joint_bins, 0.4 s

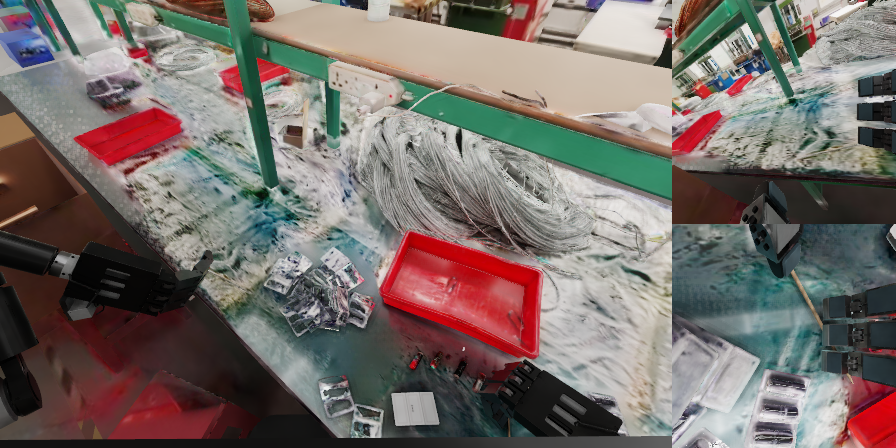R joints 33 -89 -52 -113 -63 -51 65, 167 -343 19, -20 -11 -97, -98 1 20, 54, tips -111 -60 135, -117 -121 131, -91 -137 125, -69 -160 128. L joints -87 -54 -149 113 -93 -131 -48, 464 420 198, 89 31 -35, 31 -95 -5, 114, tips -111 41 144, -161 174 130, -136 197 129, -109 215 122. Torso joints 29. Base. Camera 41 -2 768, 69 1 -72, 0 -100 -1

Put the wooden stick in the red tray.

103 94 129 143 149 94 74 119 128 128 128 128 128 128 128 128 128 128 128 128 128 128 128 128 128 128 128 255 128 128 128 128 128 128 128 128 128 128 128 128 128 128 128 128
